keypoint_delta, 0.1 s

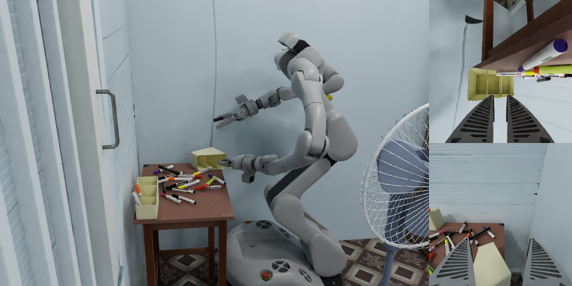R 11 634 2050, -91 40 -11, -12 0 99, 119. L 38 790 1876, -65 25 72, -74 -1 -67, 25. Camera 870, 0 34 94, 100 0 0

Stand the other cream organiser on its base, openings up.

R500500500499500504501500496 L516506522514503515511503504
